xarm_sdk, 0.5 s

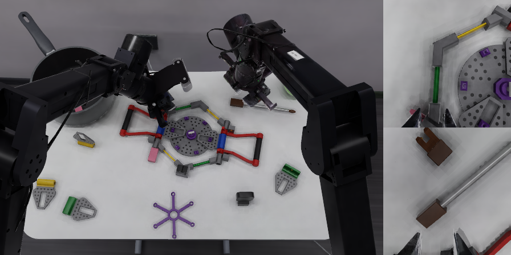R 468 -152 60, 9 -4 -100, -79 -61 -4, 28. L 452 23 52, 16 -54 -83, -95 -30 1, 18. Camera 19 -13 841, 42 -2 -91, 0 -100 2
right.set_servo_cartesian([468.3, -152.0, 60.1, -177.4, -4.9, -52.6])
right.set_gripper_position(269)
left.set_servo_cartesian([452.1, 23.1, 51.7, 179.1, -34.4, -71.8])
left.set_gripper_position(170)

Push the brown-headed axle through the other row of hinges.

right.set_servo_cartesian([465.0, -177.2, 64.4, -180.8, -7.5, -75.2])
right.set_gripper_position(270)
left.set_servo_cartesian([455.1, 18.2, 57.9, 180.1, -36.2, -74.0])
left.set_gripper_position(184)
